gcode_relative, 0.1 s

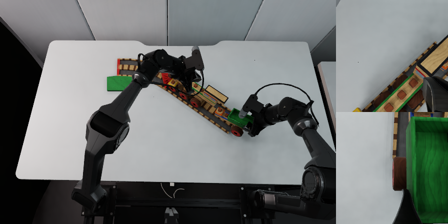R 284 -272 125, 14 23 -96, 81 -58 -2, 52. L 424 -65 217, 17 -67 -72, -98 -21 -3, 0. Camera -5 37 954, 37 1 -93, 2 -100 0

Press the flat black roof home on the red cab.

T1 G91 G1 X0.7 Y1.0 Z-2.8 A0.0 B0.0 C0.0 S36.1
T2 G91 G1 X-3.8 Y-11.9 Z-7.6 A-0.1 B-0.3 C-1.1 S0.0
